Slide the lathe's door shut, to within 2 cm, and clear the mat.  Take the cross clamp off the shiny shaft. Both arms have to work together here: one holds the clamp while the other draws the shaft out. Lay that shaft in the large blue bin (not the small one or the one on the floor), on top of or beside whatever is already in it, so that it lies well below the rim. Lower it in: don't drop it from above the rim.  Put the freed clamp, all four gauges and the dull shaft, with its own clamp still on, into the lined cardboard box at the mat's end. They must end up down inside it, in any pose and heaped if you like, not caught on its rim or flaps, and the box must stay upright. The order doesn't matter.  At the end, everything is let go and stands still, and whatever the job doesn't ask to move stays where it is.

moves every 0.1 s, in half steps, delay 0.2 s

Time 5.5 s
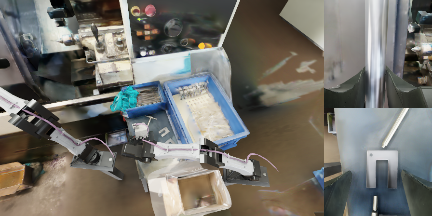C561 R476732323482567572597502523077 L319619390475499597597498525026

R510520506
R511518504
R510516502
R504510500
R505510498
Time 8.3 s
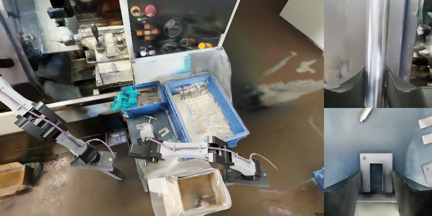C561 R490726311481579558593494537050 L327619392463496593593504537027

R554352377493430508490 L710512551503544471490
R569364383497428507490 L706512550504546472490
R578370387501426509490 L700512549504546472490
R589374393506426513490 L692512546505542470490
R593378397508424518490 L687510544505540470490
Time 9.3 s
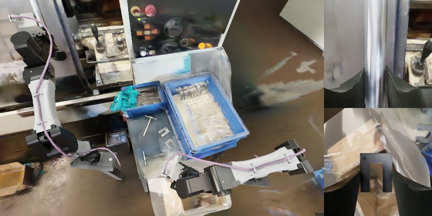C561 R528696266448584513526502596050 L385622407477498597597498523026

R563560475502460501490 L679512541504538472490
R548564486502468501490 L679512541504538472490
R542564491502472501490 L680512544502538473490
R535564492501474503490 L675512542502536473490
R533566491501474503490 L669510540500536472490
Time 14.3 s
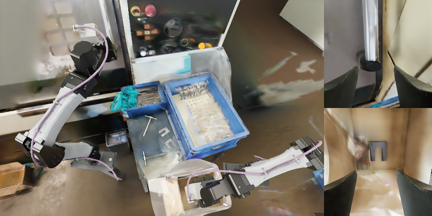C561 R550714260457590491482501598062 L442629394509508599598483493055

R434394549501494498500 L494546416465532512500
R424428569503490486500 L494536421467534513500
R418484597505486470500 L495520419471536514500
R413516610505482465500 L495514414474538518500
R414542617506480464500 L495518414474540522500
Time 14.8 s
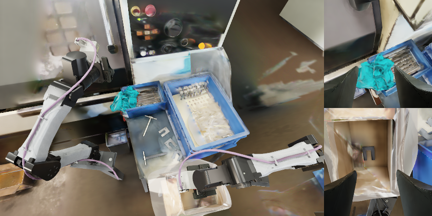C561 R536691272461592494484499599062 L441645375527544586596487477055

R420550617505478465500 L491522417475540525500
R423554622504474472500 L490526421478540528495
R425558632505472476500 L490532425477540532495
R433566639504466484500 L489532434481538533500
R440572644502462490500 L490528443486534531500
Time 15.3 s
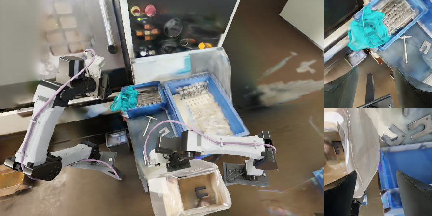C561 R518701302486599497475499597062 L441657353538574556588490453050

R455576645499456497500 L490514464495524524500
R460578648496452505500 L488504480502516518500
R469574630490452509500 L486496497506508513500
R468568612489452513500 L486492503509504510500
R474552572489462511500 L486490508510500508500
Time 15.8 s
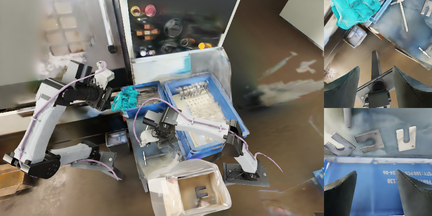C561 R510715332487599495455499589062 L441662345538582543581493441050

R480538541490470509500 L485490505510500508500
R485524518491480507500 L484490507510500508500
R488518504492488505500 L484490507510498508500
R492520499492492503500 L487490506508498507500
R494520498493496502500 L488494504507498505500
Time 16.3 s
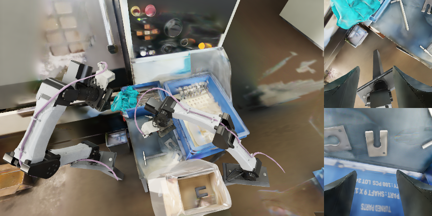C561 R507718340484598491443498582062 L441661346538582544580495440050

R496520499491498501500 L491496501
R496520499492498499500 L494498500
R498518499494500500500
R502512501
R504504500
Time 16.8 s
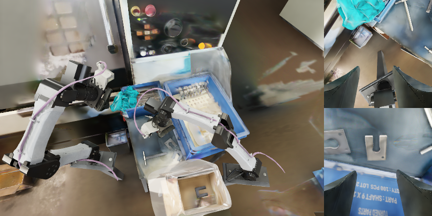C561 R506721339483598489442499581062 L440660346536581546580499440050

R504504500
R504504500
R504504500
R504504500
R504504500
R503504499
hold
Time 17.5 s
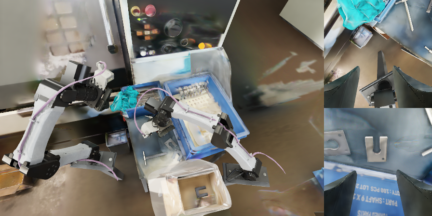C561 R506721340483598488442500581062 L440660346536581546580499440050

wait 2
R502514501501500498500
R501528503503500497500
R503550503505500493500
R505564504506500490500
R507562503506500490500
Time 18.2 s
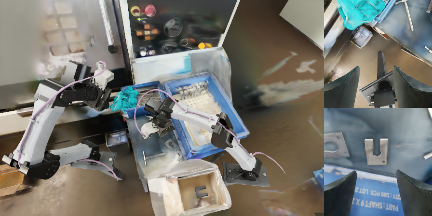C561 R506725340483598488442500582062 L440660346536581546580499440050

R508556501504500491500
R506538500503500493500
R502526501
R502516501
R503512499
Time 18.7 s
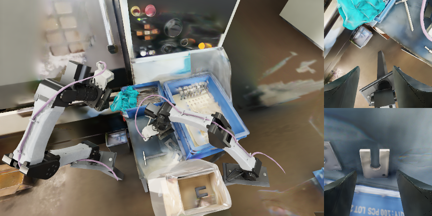C561 R507734341486599489442501582062 L440660346536581546580499440050

R503508499
R503508499
R503508499
R503508499
R503508499
R503508499
R501508496
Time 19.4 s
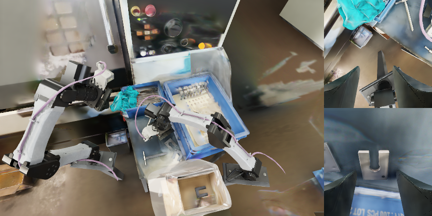C561 R507735341487599490442500582062 L440660346536581546580499440050

R501508496
R501506496
R501506496
R501506496
R501506496498500499460
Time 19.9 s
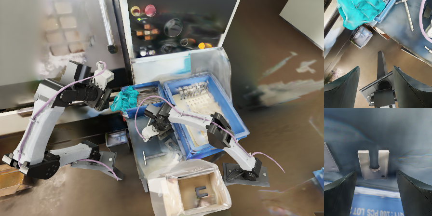C561 R507735341488599491442500581062 L440660346536581546580499440050

R501506496498500499460
R501506496498500499460
R501506496498500499462
R501506496498500499462
R501506496498500499462
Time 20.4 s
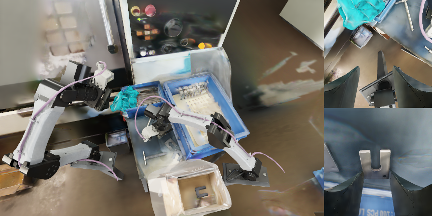C561 R507735341488599492442500582040 L440660346536581546580499440050

R501488496
R502468494
R505434476500504500490
R502402460501508503490
R499374425506516507490
R499346397511522511490
R508328379514528514490
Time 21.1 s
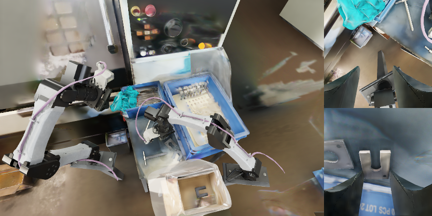C561 R511733334497599488445508583040 L440660346536581546580499440050

R517332374513532516490
R534354374509536516490
R549372373504538517490
R562386372500538522490
R566394369500538528490
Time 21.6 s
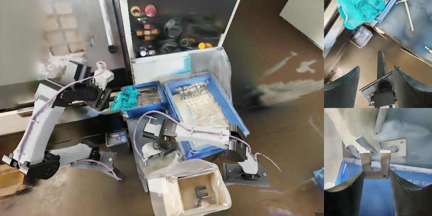C561 R516712305495600492456505590040 L440660346536581546580499440050

R571404371497538535490
R578416371494538538490
R585440379492536538490
R588460384493534536490
R585500408496532528490
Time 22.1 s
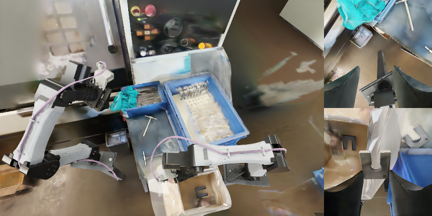C561 R533702276480597491470502595040 L440660346536581546580499440050

R578530431496530522490
R564558467499526515490
R552572488499522508490
R538576502500516506490
R529576507500510504490
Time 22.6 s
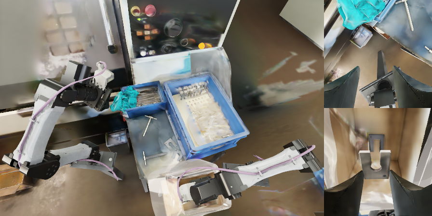C561 R552719261473596493481502598040 L440660346536581546580499440050

R525576508500504504490
R522582509501502503490
R522586509502500501490
R519584505502500501490
R506566500
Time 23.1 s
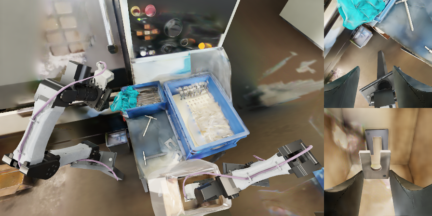C561 R560742262476597494483502599040 L440660346536581546580499440050

R496550499
R486528497500502506490
R482514495499502508490
R479498494500502511490
R475488492500502511490
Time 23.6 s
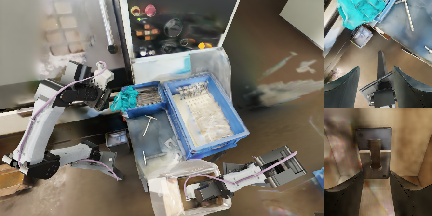C561 R564754263479598495483501599040 L440660346536581546580499440050

R472484494500502511490
R470482495499502513490
R470480495499500513490
R470480495499500513490
R470480495498500512490
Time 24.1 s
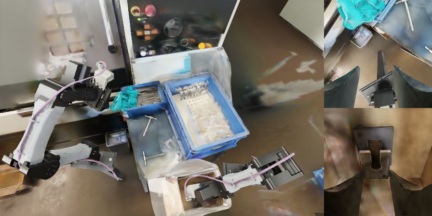C561 R565755263480598496483501599040 L440660346536581546580499440050

R472482494498500512490
R477486493496500509490
R482490495
R486494497
R491496496
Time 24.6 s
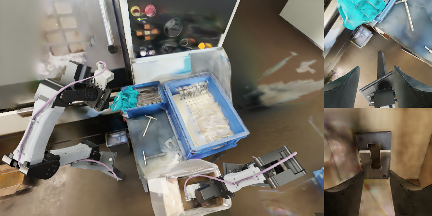C561 R562754263476597495483501599040 L440660346536581546580499440050

R494498498
hold
hold
R498500499500500500514
R499500497500500500513
R501500498500500500512
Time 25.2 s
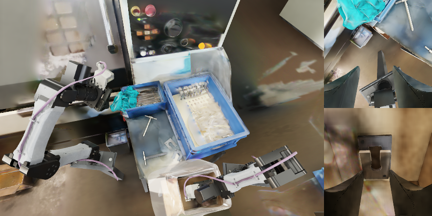C561 R561753262475597495483501599040 L440660346536581546580499440050

hold
hold
hold
R499484502
R497466501
R487428499499500504500
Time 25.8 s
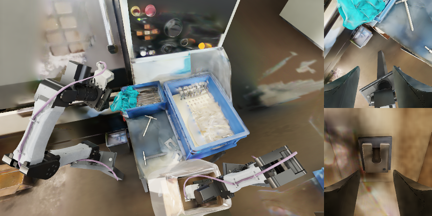C561 R561753262475597495483501599051 L440660346536581546580499440050

R478402496500498506500
R470380495498498510500
R467370496498498510500
R467360498498498510500
R465354497498498510500
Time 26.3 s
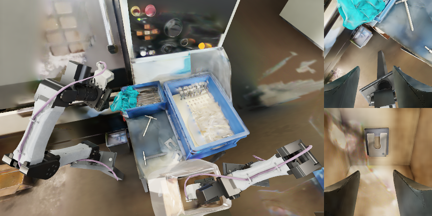C561 R558732262473596494483501599051 L440660346536581546580499440050

R457356507498496510500
R451360515499492508500
R437386540501484503505
R425410555503474497505
R411458581506462485508
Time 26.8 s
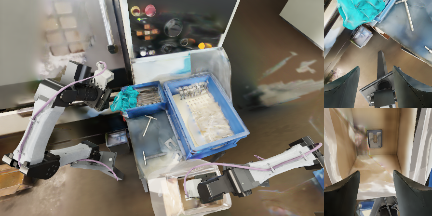C561 R547697266466594494482500598054 L440660346536581546580499440050

R403490595505450481506
R399520607506444479509
R402536608506440479506
R410554611506442483507
R416570613506446485500
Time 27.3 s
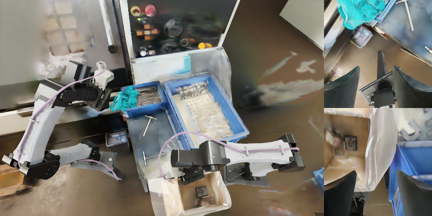C561 R526695289479597493462499592066 L440660346536581546580499440050

R433590611503452486500
R445606609502458488500
R465608591499468491500
R475602576498474495500
R486576546495480496500
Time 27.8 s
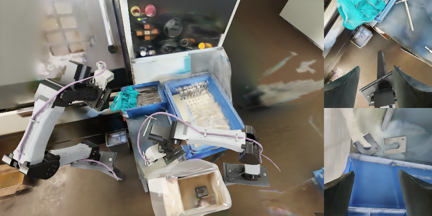C561 R513712313486599494443497582069 L440660346536581546580499440050

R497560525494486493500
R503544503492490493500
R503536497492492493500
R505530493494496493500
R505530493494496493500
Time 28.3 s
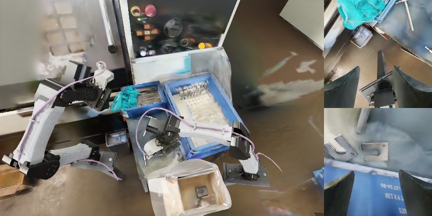C561 R511717318485599493438496579069 L440660346536581546580499440050

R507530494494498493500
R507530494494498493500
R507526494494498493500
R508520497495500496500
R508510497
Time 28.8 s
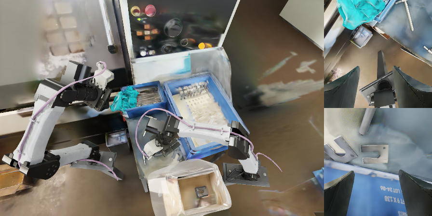C561 R511720318487599491437499578069 L440660346536581546580499440050

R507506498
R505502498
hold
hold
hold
